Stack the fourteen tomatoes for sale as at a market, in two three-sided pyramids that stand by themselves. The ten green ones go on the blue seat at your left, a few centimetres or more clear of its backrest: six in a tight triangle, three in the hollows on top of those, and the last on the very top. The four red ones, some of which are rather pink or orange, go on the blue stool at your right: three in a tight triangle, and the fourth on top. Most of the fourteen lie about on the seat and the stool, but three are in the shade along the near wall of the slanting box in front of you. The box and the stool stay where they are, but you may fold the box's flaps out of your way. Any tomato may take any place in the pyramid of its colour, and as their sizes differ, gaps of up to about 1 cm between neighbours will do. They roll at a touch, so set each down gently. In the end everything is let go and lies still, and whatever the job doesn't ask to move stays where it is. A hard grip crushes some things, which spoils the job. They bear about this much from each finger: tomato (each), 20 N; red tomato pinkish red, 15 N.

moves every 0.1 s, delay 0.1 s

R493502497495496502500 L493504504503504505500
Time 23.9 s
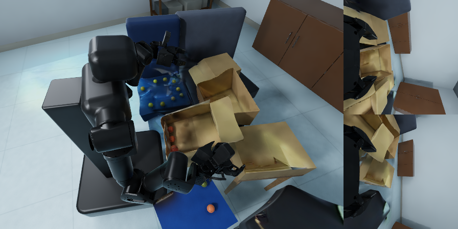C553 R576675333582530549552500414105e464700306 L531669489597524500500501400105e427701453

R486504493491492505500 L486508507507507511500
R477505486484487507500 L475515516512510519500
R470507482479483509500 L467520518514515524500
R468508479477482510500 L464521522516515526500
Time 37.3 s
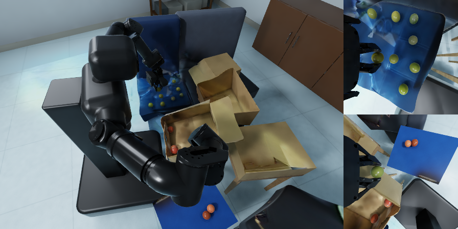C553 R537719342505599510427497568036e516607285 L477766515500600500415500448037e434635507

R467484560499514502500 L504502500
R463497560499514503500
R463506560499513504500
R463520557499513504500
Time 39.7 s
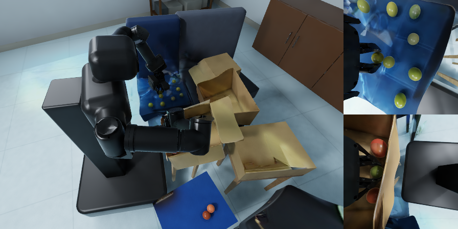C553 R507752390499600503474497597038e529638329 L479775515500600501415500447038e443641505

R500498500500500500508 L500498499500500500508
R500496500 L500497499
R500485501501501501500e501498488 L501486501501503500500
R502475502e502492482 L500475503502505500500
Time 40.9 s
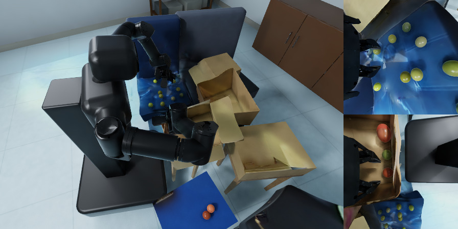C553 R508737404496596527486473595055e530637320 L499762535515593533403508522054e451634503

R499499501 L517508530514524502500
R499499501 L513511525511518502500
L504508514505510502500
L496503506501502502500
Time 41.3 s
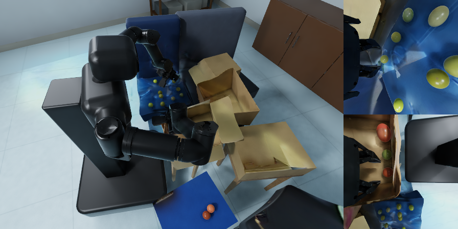C553 R507737404496596527486473595055e530637320 L508764545527587542415501552054e459639499

L496501503
L497501501
L497501501
L497501500
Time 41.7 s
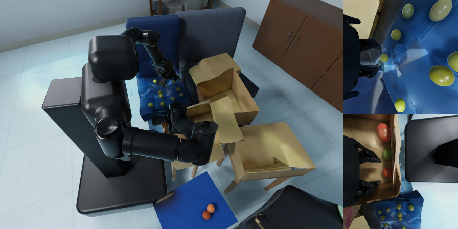C553 R507737404496596527486473595055e530637320 L507765546527587542415500553054e459640498

L497501500
L498500501
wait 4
R494510502501500495500 L501507504
R487519504502500489500 L503514508
R482528503500499492500 L507519508
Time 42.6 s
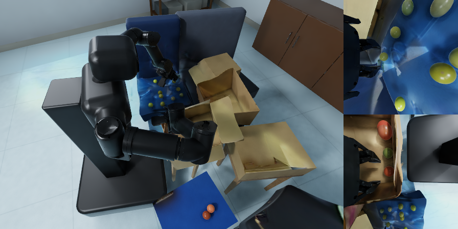C553 R508738406503596529485472595055e529639322 L506767547526587542415499553054e459642498

R486530502499498496500 L510519509
R497524503 L508515508
R499518502 L506511506
R501509501500501500482 L505506502501501499476
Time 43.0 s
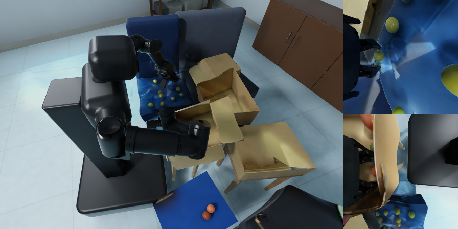C553 R503748408508595529481473594055e528645329 L508774551526587542415499553054e461651494

R500504499500500500482e498508495 L504502499500501499476
R501501498500500500487e498507493 L504500498500500499483
R501501498 L503500498500500499495
R500487494 L499490491499502500495
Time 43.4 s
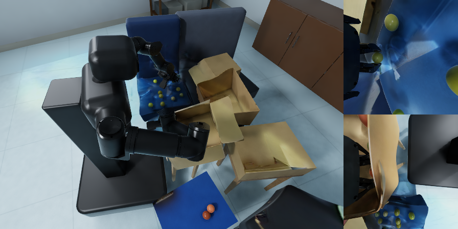C553 R503749408509595529481473594039e528647327 L509774552526587543415499553035e461652494

R498473490 L495481485498504501495
R502455480499504500500 L485476472496515505505
R506445470499508501500 L476479457493526509500
R513448459499510502500 L470486448491529511500
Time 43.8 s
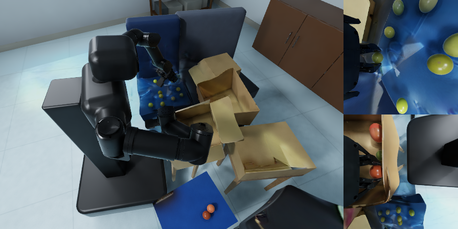C553 R503737401509596527486475596038e528641319 L505767542528589535426497567035e459641498

R519456451498510502500 L469491446492529512500
R526466444498511502500 L469497446492529512500
R529474441498511502500 L470500447492528511500
R531482437497512502500 L477505460494521509500
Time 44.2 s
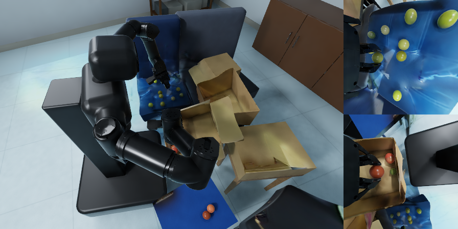C553 R510721381508597523500477597038e524629295 L494764520523597512462497593035e459628500

R532487438497512502500 L484510472496514506500
R533493437497512502500 L493507486498507503500
R535496436497513501500 L496503495
R536500436497513501500
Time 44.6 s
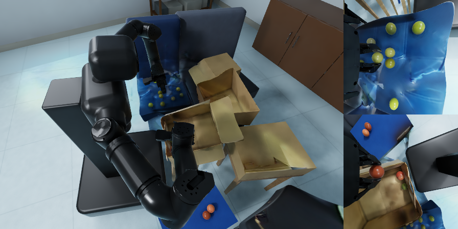C553 R522717355507598517516482597038e508625271 L488767511517598504479500598035e462627498

R536503437498512502500
R536508437497513502500
R536511436497513502500
R534516437497512502500
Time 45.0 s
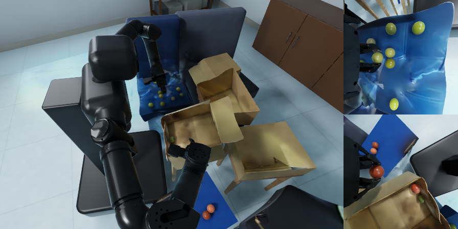C553 R536719330507599512532487594038e493627259 L488767510517598504479500598035e462627498

R534519437497513502500
R532524439497512503500
R530529440496512503500
R527536443495512504500
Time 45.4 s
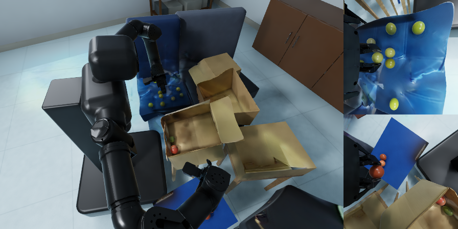C553 R550727307506600508548490587038e492629259 L488767511517598504479500598035e462627498

R525541445496511504500e534495523
R520551452495511504500e541502531
R515557455493511504500
R505552471495507504500
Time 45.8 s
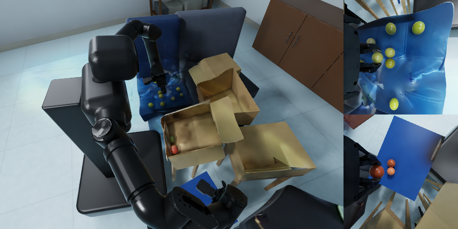C553 R562744289503600504562495578038e504629268 L488767511517598504479500598035e462627498

R497544482496505504500
R495525492498503502500
R496509496
R499501497
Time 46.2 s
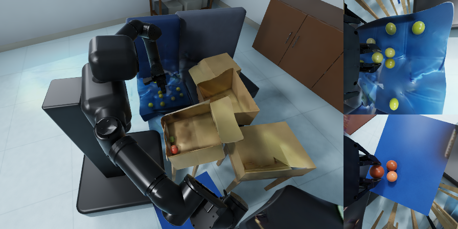C553 R562757283500600500567500574038e512636276 L488767511517598504479500598035e462627498

hold
R499501498
hold
hold
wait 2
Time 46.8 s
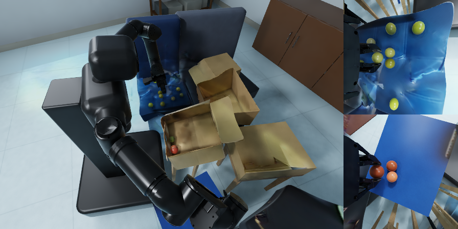C553 R562758283500600500567500574038e512637276 L488767511517598504479500598035e462628498

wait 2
R500507500 L500507501
R501514501 L500515502
R500517502 L503517500
R499517502 L506516499
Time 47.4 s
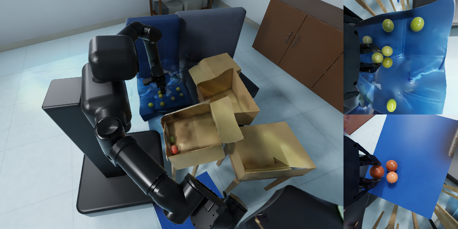C553 R562761283501600500568499574038e513639278 L487771511516599504479500598035e463631497

R499513501 L503512499
R499509501 L503507499
R500504502500499501516 L505502499500500499514
R500501502500499501516 L505500498500500499512
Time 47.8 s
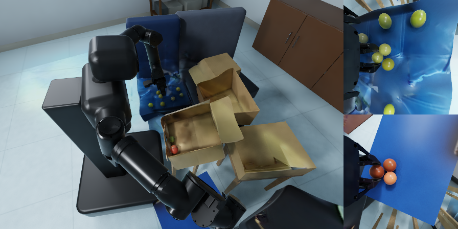C553 R562765282500600500567500574040e514642281 L487775512516599504479500598036e463635496

R501499502500500500511 L504498498500500499508
R500497502 L504497498
R499484502500499500500 L503485498499498499500
R499471501 L501474498499496500500
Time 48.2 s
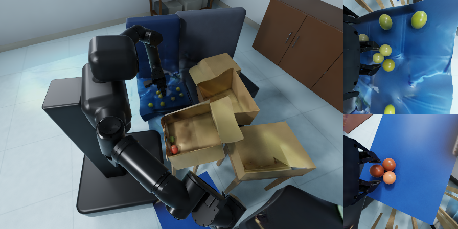C553 R562764283499600500567500575053e514641280 L488774511516599503479500598045e463634496

R495456514499493500510 L512470492498484503508
R490446527499487500510 L525471483496473506508
R486446544500486499507 L543480474495470506505
R483451549500486499500 L551489474496470505500
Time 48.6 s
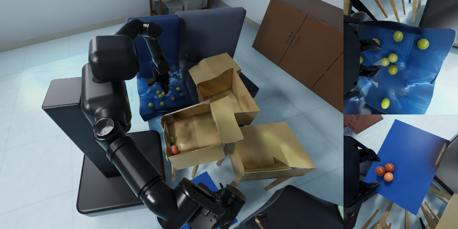C553 R557747289498600496557504582061e508630271 L492763507507600503451501587052e464627497

R477457555501485500500 L542501479497477504500
R476462555500486499500 L530510486497483503500
R474467556500486499500 L514508494499491502500
R473470558500485500500 L506502498
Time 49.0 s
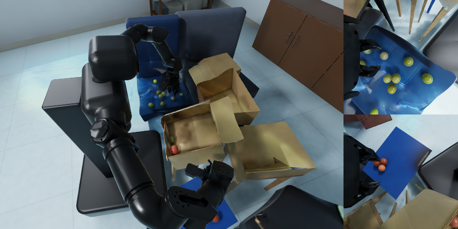C553 R548731309499600494540506592062e503623266 L506764500500600500426500568053e470632492

R472474558499485500500 L503499499
R471477560499484500500 L503499499
R469481560498484501500 L503499499
R468484560498485501500 L502500499
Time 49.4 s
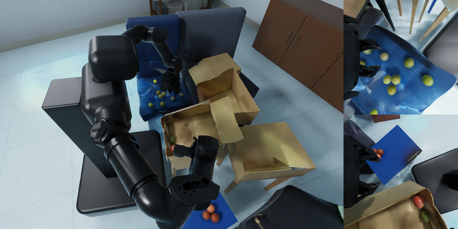C553 R536721332500600492520508598062e509619273 L507764500500600500426499567053e471632492

R466491560498484501500
R466496559498484501500
R465506558498484501500
R466514558498484501500e529504570
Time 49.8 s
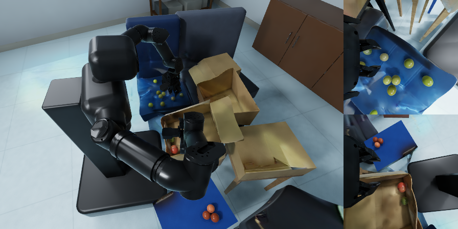C553 R524718356501599489500511599062e521615292 L507764499500600500426500567053e471633492

R469532547498485501500e523516569
R477545536498486500500
R485545516497489501500
R492539503497492501500
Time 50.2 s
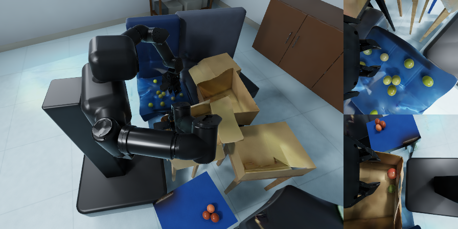C553 R514730374504599488479512597062e529621316 L507764499500600500426500567053e471633492

R497523497498497501500
R498508497
hold
hold
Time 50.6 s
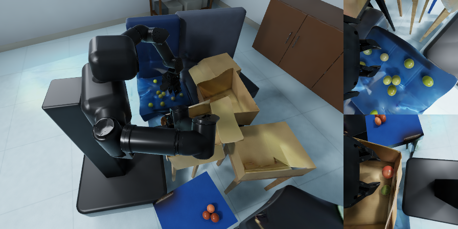C553 R513738375503599487475514596062e530626321 L507764499500600500426500567053e471633491

hold
R495511497 L500508500
R490520494 L500516500
R489527492 L500522498
R492530493 L500523498
